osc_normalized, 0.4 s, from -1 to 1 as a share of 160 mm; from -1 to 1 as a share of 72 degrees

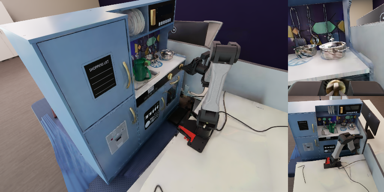R 281 -308 124, 99 -9 9, -8 -99 -14, 8. Camera -58 464 599, 51 -56 -65, -77 -64 -6

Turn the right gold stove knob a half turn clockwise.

[-0.006, 0.011, 0.003, 0.429, -0.111, -0.127, 1.00]
